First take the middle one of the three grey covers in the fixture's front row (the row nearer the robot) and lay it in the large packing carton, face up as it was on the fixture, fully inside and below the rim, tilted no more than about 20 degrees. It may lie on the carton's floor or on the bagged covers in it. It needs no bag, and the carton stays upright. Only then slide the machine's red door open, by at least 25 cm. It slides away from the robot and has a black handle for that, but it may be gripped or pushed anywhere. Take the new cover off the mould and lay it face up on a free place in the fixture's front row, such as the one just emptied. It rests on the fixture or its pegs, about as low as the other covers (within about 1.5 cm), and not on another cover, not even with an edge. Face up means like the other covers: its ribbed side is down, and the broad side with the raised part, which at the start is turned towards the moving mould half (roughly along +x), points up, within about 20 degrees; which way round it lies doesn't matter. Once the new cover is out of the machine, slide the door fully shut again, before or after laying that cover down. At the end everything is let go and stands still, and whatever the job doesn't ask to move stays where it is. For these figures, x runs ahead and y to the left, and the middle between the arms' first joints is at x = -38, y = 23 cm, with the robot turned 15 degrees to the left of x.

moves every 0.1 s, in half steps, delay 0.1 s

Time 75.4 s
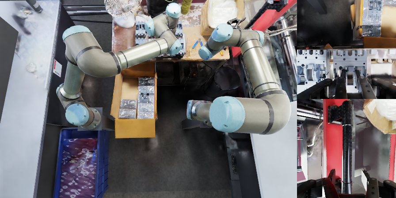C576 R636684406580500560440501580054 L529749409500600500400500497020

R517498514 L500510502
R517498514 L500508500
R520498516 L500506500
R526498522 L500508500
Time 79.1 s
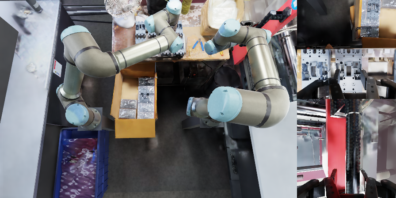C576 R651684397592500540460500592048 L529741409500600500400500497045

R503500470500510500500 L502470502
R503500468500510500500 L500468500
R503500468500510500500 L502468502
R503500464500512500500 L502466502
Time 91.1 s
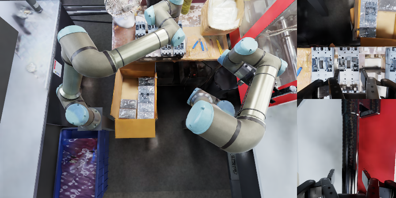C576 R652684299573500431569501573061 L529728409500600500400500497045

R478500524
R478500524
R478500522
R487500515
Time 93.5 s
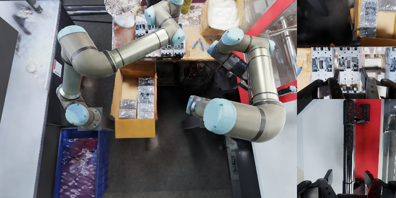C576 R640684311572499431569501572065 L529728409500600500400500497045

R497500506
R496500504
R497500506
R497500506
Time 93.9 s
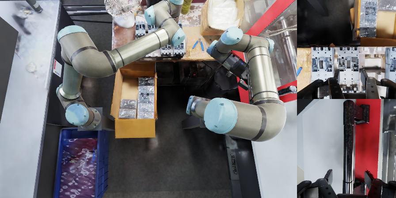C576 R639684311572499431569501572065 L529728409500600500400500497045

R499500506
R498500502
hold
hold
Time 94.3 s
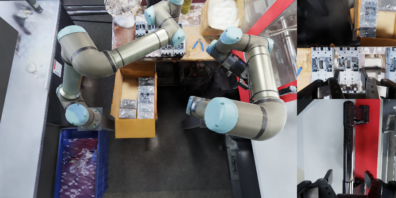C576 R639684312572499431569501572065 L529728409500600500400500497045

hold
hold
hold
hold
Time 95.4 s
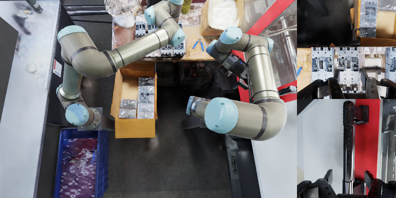C576 R639684312572499431569501572065 L529728409500600500400500497045

done
